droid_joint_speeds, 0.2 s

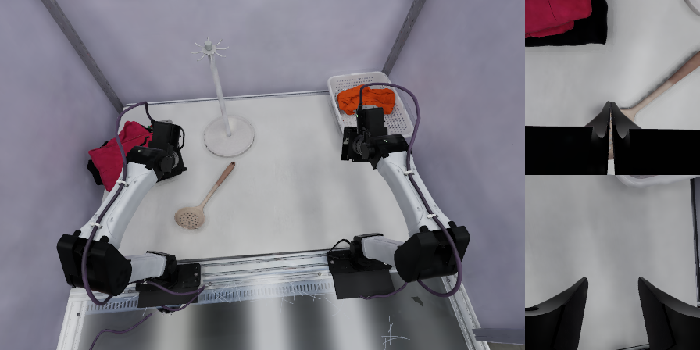R joints 4 68 63 -48 12 8, 294 -315 196, 61 -16 -78, -17 -98 7, 50. L joints -17 75 65 -49 -19 -21, 300 261 180, 57 17 -80, 21 -98 -6, 0. Camera -162 9 932, 48 -3 -87, -8 -100 -1

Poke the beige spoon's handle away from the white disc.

[-0.97, -0.11, 0.03, -0.31, -1.12, -1.16, 0.40, 0.01, 0.23, 0.06, -0.05, 0.31, 0.54, 1.00]
